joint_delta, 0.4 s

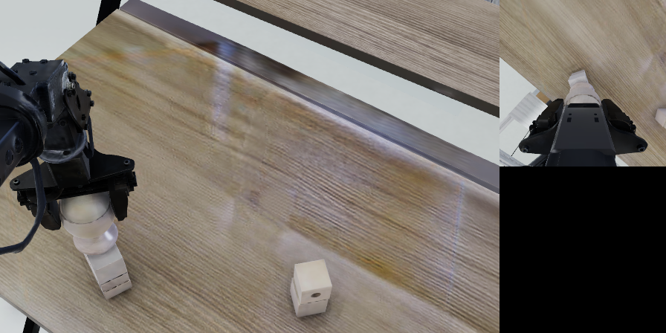R joints 33 -11 35 1 64 -14, 195 128 115, 1 1 -100, 72 -70 0, 50. Camera 20 -168 593, 50 33 -80, 56 -83 0

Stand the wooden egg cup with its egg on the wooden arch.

R499469453499575500501
